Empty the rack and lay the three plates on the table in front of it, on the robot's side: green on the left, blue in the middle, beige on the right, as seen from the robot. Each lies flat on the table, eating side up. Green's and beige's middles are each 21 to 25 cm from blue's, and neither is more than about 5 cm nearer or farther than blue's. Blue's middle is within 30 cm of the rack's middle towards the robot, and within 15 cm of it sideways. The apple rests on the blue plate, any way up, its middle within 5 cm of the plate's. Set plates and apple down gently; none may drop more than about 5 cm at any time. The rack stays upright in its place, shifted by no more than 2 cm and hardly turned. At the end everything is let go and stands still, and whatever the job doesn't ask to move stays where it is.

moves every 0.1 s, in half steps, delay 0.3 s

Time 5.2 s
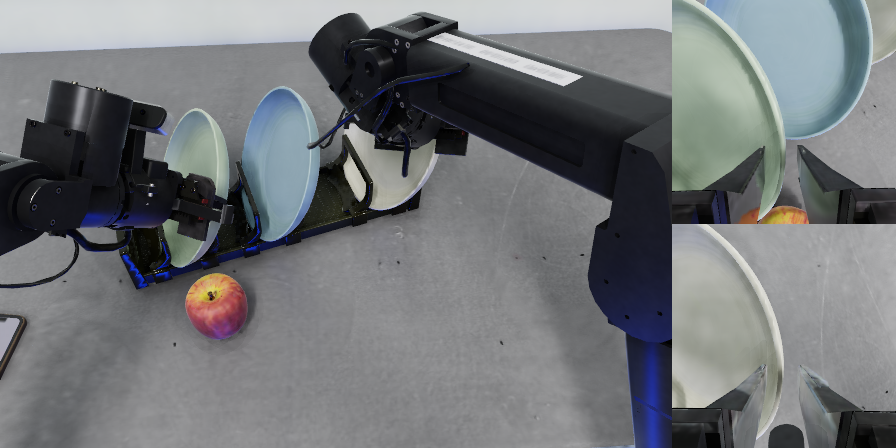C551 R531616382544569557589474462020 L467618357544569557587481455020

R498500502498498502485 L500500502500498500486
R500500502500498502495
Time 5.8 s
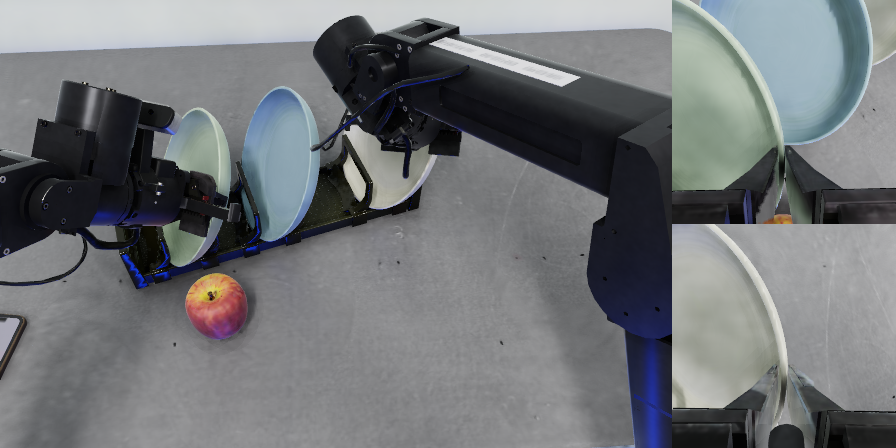C551 R531618383543570557590475463006 L468619358545569556587480455004

R510484495 L506486496
R519470491 L517470491
R533448484 L527450484
R543436481 L535434478
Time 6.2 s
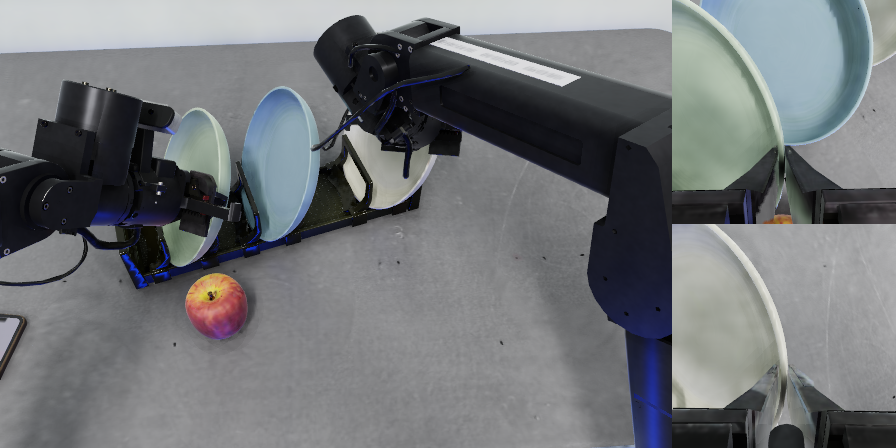C551 R531618383543570557590475464006 L468619358545569557587480456004

R550424475 L544424473
R552418471 L550420469
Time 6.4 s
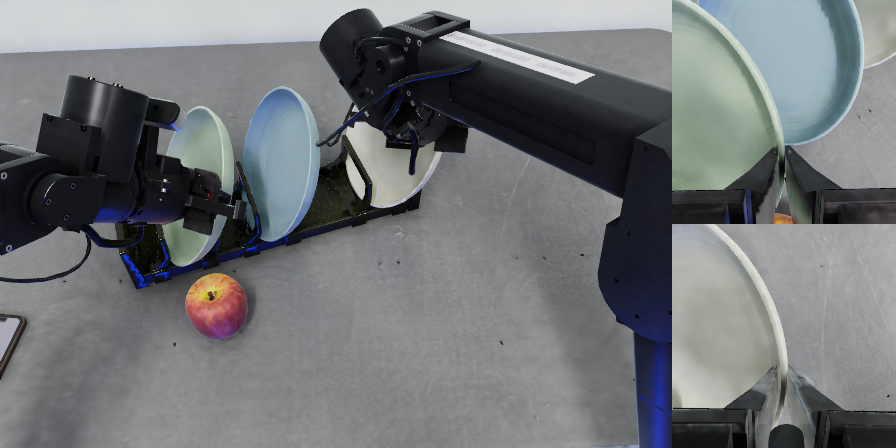C551 R533615382542571557590475464006 L470616357544570557588480456004

R548436463496496508495 L535440460496498506497
R543456457491492517495 L517462451495498512497
